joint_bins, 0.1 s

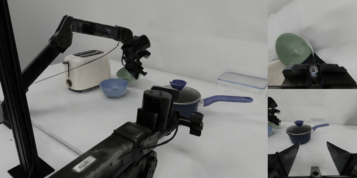R joints 4 -1 1 -10 -1 -4, 241 -285 113, 98 9 -19, 10 -99 4, 88. L joints -25 136 124 -56 -19 -6, 518 111 58, 43 15 -89, -22 -94 -26, 2. Camera -300 -555 433, 71 59 -38, 64 -77 0

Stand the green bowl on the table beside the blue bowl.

128 128 128 128 128 128 255 128 129 129 127 128 126 0
